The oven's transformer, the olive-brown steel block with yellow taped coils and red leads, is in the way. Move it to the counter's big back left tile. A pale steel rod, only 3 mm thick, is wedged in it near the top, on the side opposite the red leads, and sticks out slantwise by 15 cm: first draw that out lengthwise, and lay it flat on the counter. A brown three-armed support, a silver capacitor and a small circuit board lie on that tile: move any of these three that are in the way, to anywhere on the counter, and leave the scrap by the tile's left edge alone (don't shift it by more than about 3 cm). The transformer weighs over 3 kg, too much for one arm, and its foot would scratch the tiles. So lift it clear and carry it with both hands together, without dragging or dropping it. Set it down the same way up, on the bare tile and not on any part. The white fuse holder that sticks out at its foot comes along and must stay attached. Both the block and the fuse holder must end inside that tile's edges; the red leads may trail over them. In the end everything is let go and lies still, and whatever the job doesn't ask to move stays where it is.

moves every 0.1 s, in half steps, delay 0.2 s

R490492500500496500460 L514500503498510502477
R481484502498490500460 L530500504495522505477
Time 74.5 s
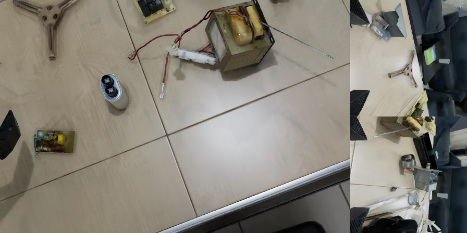C575 R551701324460559570587498550103e574688205 L386701303503559581600497498103e424694193

R464472505498484498460 L545502507490536508481
R458464506498480498460 L556504507488544510492
R452460506498478498473 L555500509489548512500
R456460507500480498483 L557500510489548512500
R454460507500478498493 L555502509487548512500
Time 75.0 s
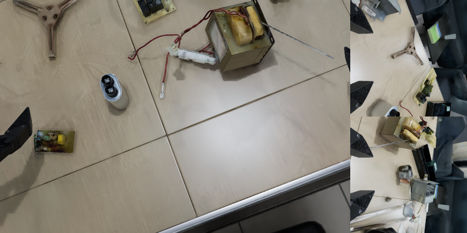C575 R543696324453562562579499561046e581687214 L399702304525565572594501467081e413690193

R454462507498478498500e540482572 L557500510489548512500
R456464507499480496500 L555498511489546512500
R457466510499480496500 L557500512489548512500
R454474507498478498500 L554498513489548512500
R456480507498480498500 L554498513489546512500
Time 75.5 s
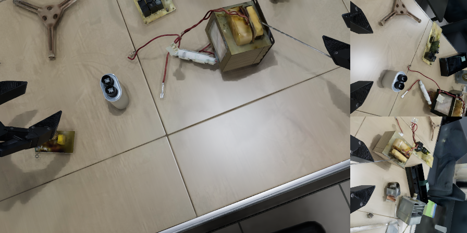C575 R531688325443564551567500575040e589684229 L416703306546574549571503430081e398682199

R464502505498484498500 L549496512492542511500e460452557
R473520505500486498500 L543494511492538509500e464452554
R482528500498492500500 L522494511494526509500
R490526498496496499500 L520494510497520505500
R494514499 L509496506499510504500
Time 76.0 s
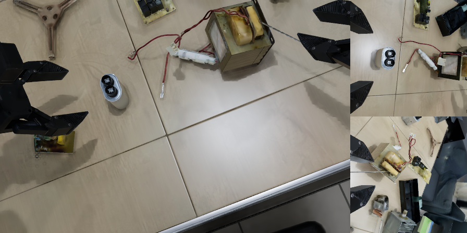C575 R523688326438565543556499583040e591681238 L428703308553581525542500409081e390673211

R498506500 L504498503e491488506
Le492490500
hold
hold
hold
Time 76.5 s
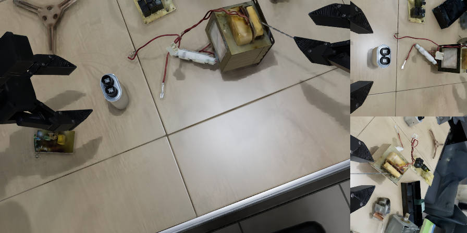C575 R523690326437566542556500583040e591682237 L429703308553582522538500408081e389671214

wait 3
R498518502500500500494 L513522507500502500500
R493536505500500500494 L526544513500504500500
R491548502 L536556514498506498500
R491546502 L536558512498506498500
R492546500 L534560511498506498500e516510511
R491548502 L536560512498506500500e518510514
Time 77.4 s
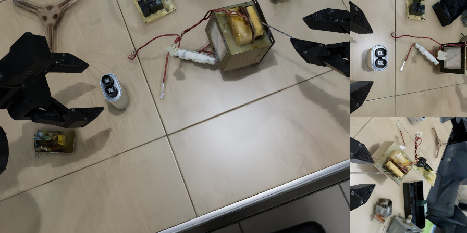C575 R521697328437566542555499583034e589683233 L434711312553582521535501406081e392672216

R494530499500502502466 L521534506498502500460
R498512498500502500466 L512510502498500498460
R500502498500500500476 L502500500500500500460
R500498500500500500495 L502500500500500500460
L502502500500500500460
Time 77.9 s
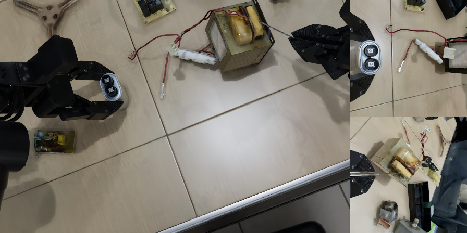C575 R520703328438566542556500583002e587685230 L439719313554582519533500406054e395674217

L502502500500500500460
hold
R514498491 L500490500
R526496483 L500478500
R535496477 L500464502
R538498475 L497458504
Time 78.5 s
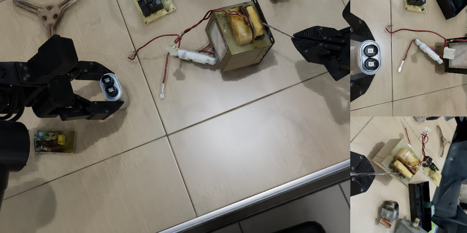C575 R522703326437565542556500583002e588684228 L439718313554582519533499406054e394674218

R535498477 L497460504
R521500488 L497474504
R516500491 L496480501
R517498489 L496480501
R518498489 L496478501
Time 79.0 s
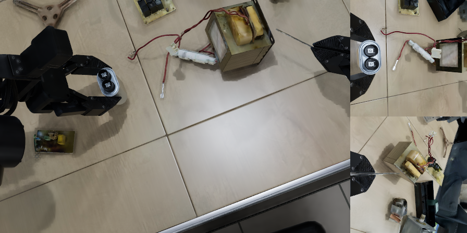C575 R529702322437566542556500583002e591683221 L440711313554582519533499406054e393672219

R514498491 L496480501e485482505
R512500492 L496482501e483482505
R510500492 L493484503
R510500492 L498486502
R510498492 L498486500
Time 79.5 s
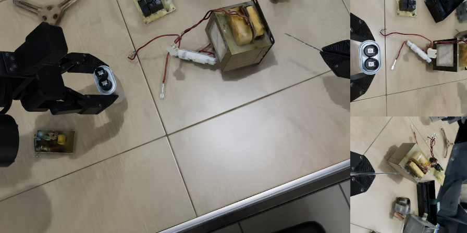C575 R532702320438566542556500583002e592682217 L439707313554582519534500406054e391670220

R507498495 L498488500
R504500499 L498492500
L500496500
hold
hold
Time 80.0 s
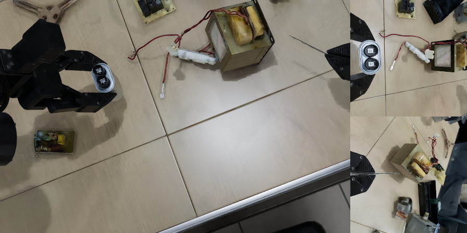C575 R534702319438566542556500583002e592681215 L439705313554582519534500406054e390669219

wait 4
R500500490500490502499 L509500475500502500490
R502500480501482504499 L518500451500506500490
R510502469503474505499 L529504418498508500490
R510504459503466507499 L537506399498508500490
R512524460502464509499 L541508388498510500490
R512542462502466509499 L542510386498512500490
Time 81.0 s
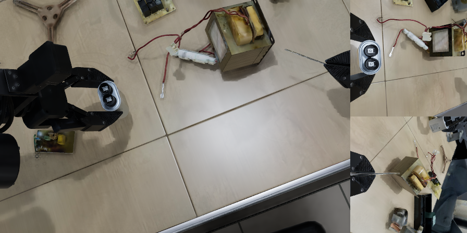C575 R533701312427561530538500593002e594680212 L445704299555582517529500404054e388670211

R511572476501480504499 L535528401500510500490
R506590489500492500499 L529546416498508500490
R499582494 L517562448
R497566495 L506566479
R498544500 L499554494
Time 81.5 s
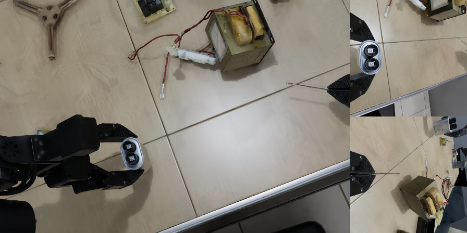C575 R535717307421558518522499598002e595678209 L453711279556582512521500402054e387672196

R498530500 L501538494
R498514502500500500522 L502520498500498500527
R498506502500500500522 L502510498500498500527
R497500504500500500518 L502504498500500500524
R498500502500500500506 L502502500500500500510
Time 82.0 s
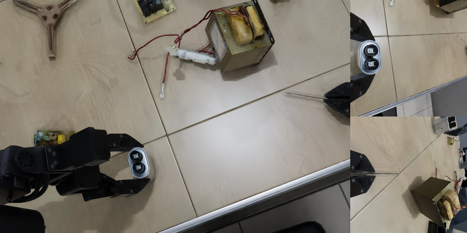C575 R535723306420558518522500598017e594679209 L452719278556582512522500402070e388673192

hold
hold
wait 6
R500478502 L500470500
R500456502 L500442500
R485442523501488494540 L511408527502500498523
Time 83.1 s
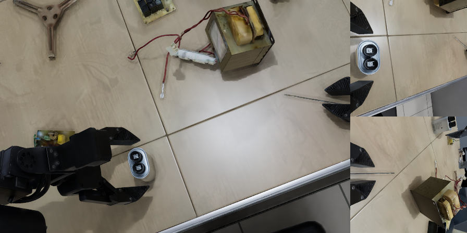C575 R534722306420558518522501598022e595679213 L453718277556582511522498403080e388673195

R468442545503478486540 L521394549504498499523
R452448566506470483540 L544410587507496497518
R445462568504466480540 L559438610507494497508
R447468571504466480540 L565456620505494497500
R448466573504468480530 L566456618505494497500
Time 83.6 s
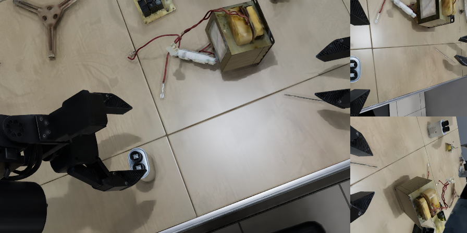C575 R527711316426567503503499600072e598676232 L460700291556581514527498404103e392671213

R448468573504468480517 L565458620505494497500
R446466573504468482506 L565462620505494497500
R451468568503472484500 L558484604503494496500
R455470562503476486500e452448603 L551504588502494498500
R464476546502480490500e466450577 L537520561
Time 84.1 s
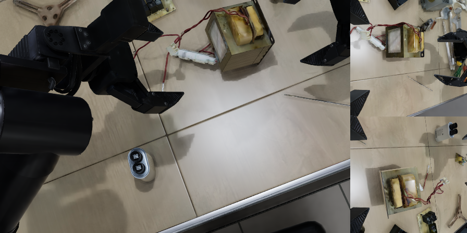C575 R515705333440578485476499597104e592667264 L475693320558579520533500405103e405669237

R481482535504486491500 L525524538500498498500
R491490516501494494500 L511516517
R495496505 L504506503
hold
hold
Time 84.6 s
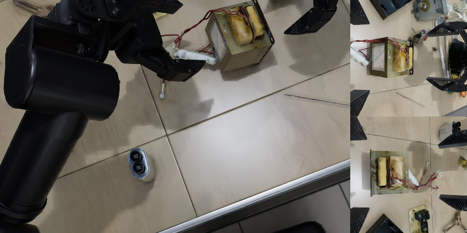C575 R509702340446582481466500594104e584661277 L480698328557579521535500406103e414668244

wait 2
R493512494 L509514504
R486524491 L519532506500502500500
R478538485 L529540506
R475542485e503502496 L531542506
R474542487e502500498 L531540506
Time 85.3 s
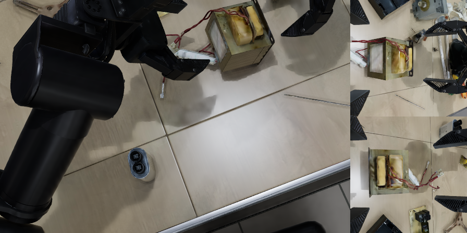C575 R507706339446582481466500594104e584662277 L483702330558579521534500406103e416669244

R480538490 L529538506e511500504
R475540491 L531540506e511498506
R472544488 L527538510
R484530489 L519522506
R489520492 L516516501
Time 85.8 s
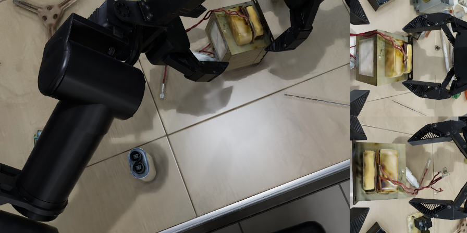C575 R500716336446582481466500594104e582663276 L490712333558579521534500406103e420671244

R489518496 L514518503
R491516494500502502460 L512514500498502500460
R497508495500502502460 L507506497498502500460e495492505
R500502498500500500460 L502500498500500500460e491492504
R502496500500500500460 L498498500502500500460
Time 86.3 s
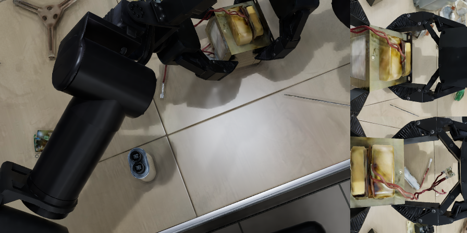C575 R498719335446582481466500594094e580665276 L493716333558579520534499406090e423671245

R502496500500500500460 L498496500502500500460
R502496500500500500460 L498496500500500502460
R502496500
R502496502
R501486504 L499488506
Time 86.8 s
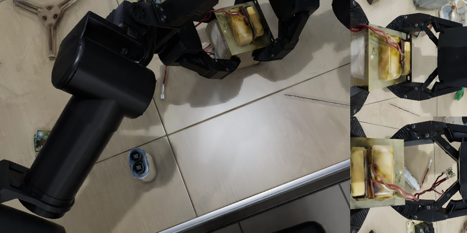C575 R498719335446582480466500594094e581665276 L493716333558579520534499406090e422670245

R502476509 L498478508
R502468509 L498468508
R500460512 L498460512
R501456515e512478511 L497456514
R501456515e514476511 L497456514506500499490e483476515
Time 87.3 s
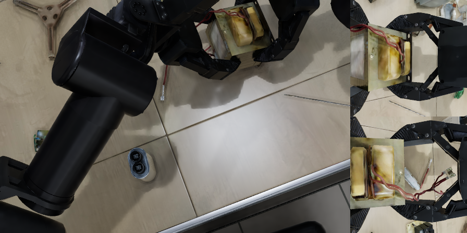C575 R499717334447582479466503594094e581665276 L493714332558580518534497406090e422669247

R501466515 L497466514506500499490e483480511
R497476514 L493474513
R500482512 L496482511
R500484510 L498484510
R500484510 L498484510
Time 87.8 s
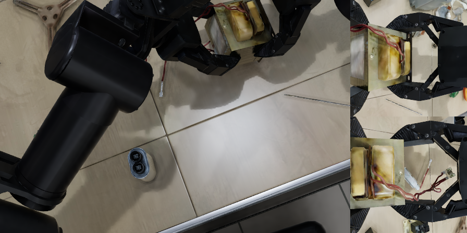C575 R499714334447582479466502594094e582662277 L493710332558579519534498406090e420667248

R500484510 L498482510
R500484510 L498482510
R500484510 L498484510
R500484510 L498484510
R500484510 L498482510
R500484510 L498482510
R500484510 L498484510
R500484510 L498484510
R496480509 L492478509
R490474508 L488474508
R482466507 L480466506
R478460506 L476460505
R474454507 L472454507
R472452507 L471452504e465476503
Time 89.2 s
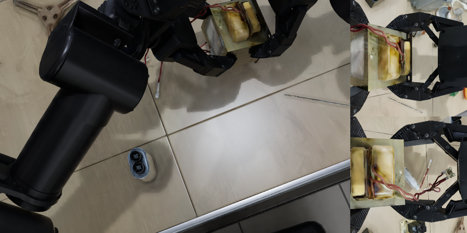C575 R496711333447582479466502594094e581662278 L490708331558580518534497406090e417666248

R469454504 L467452503e463474501
R466454505e492482517 L464454505
R465460503e490482518 L463458503
R465462503 L461460502
R455466499 L453466499
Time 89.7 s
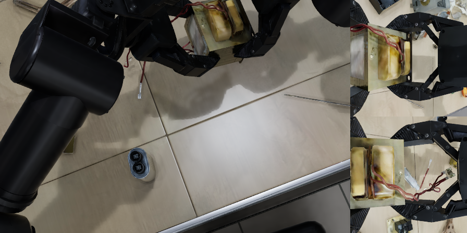C575 R489705331447582479466502594094e578661281 L483701329558580518534497406090e410663246

R447472497 L445472497
R442478496 L440476496
R440482494 L438482493
R440482492 L437482491
R438482491 L437482491
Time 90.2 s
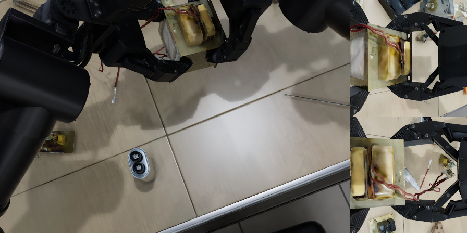C575 R477702328447582479466502594094e571661284 L471699326558580518533498406090e402661242

R438482493 L437482491
R438484493 L436484493
R438484493 L437484491
R438484491 L437484491
R438482491 L437484491
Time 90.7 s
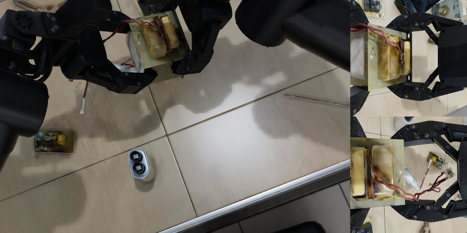C575 R462702324447582479466502594094e561662286 L456699322558580519533498406090e393661234

R438482493 L437484491
R436482493 L435482491
R437482491 L435482491
R438482491 L435484491
R438484491 L437484491
